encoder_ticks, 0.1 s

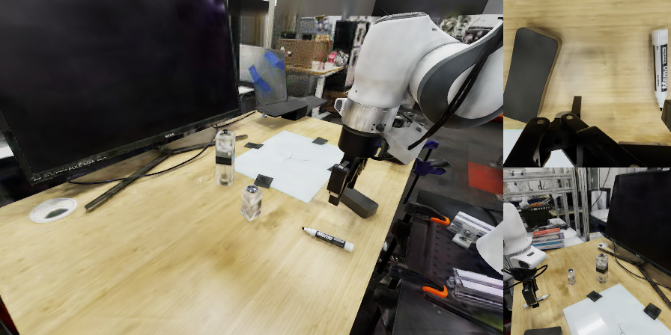R joints 10 -8 8 -162 1 156 23, 354 113 86, 2 -1 -100, 11 99 -1, 79. Camera 281 606 416, 46 -72 -52, -82 -57 5
2167,1956,2141,202,2057,3819,2310,79

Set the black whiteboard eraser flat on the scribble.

2134,1910,2109,164,2076,3802,2316,87
